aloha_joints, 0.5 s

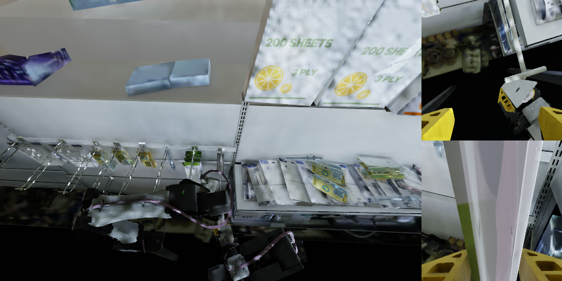R joints 111 115 35 -19 73 96, 72 -54 21, 91 30 -28, 33 -94 5, 34. L joints -81 87 88 -74 -18 -65, 102 5 234, 35 -21 -91, -25 -96 12, 65. Camera -99 -8 882, 62 2 -79, 5 -100 1
[-1.413, 1.526, 1.533, -1.296, -0.322, -1.131, 0.69, 1.934, 2.003, 0.608, -0.332, 1.281, 1.677, 0.37]

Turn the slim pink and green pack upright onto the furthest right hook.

[-1.413, 1.526, 1.534, -1.296, -0.319, -1.131, 0.69, 1.809, 2.029, 0.662, -0.371, 1.290, 1.685, 0.00]
